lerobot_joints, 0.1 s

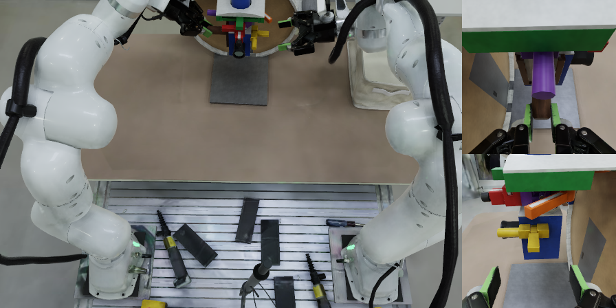R joints 24 9 -17 -115 85 105 -120, 573 -100 246, 5 97 -24, 100 -5 0, 84. L joints -21 11 12 -100 -53 109 102, 598 115 245, -3 -74 -67, -100 4 0, 24. Camera -245 18 1165, 42 2 -91, 2 -100 -1
{"right_j1.pos": 24.0, "right_j2.pos": 8.6, "right_j3.pos": -16.7, "right_j4.pos": -115.2, "right_j5.pos": 84.6, "right_j6.pos": 105.3, "right_j7.pos": -120.2, "right_grip.pos": 96, "left_j1.pos": -21.1, "left_j2.pos": 11.2, "left_j3.pos": 11.6, "left_j4.pos": -99.9, "left_j5.pos": -53.2, "left_j6.pos": 109.2, "left_j7.pos": 101.7, "left_grip.pos": 28}

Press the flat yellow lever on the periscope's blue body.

{"right_j1.pos": 24.0, "right_j2.pos": 5.5, "right_j3.pos": -17.0, "right_j4.pos": -113.7, "right_j5.pos": 81.7, "right_j6.pos": 105.2, "right_j7.pos": -115.4, "right_grip.pos": 50, "left_j1.pos": -21.1, "left_j2.pos": 11.2, "left_j3.pos": 11.6, "left_j4.pos": -99.9, "left_j5.pos": -53.2, "left_j6.pos": 109.2, "left_j7.pos": 101.7, "left_grip.pos": 0}
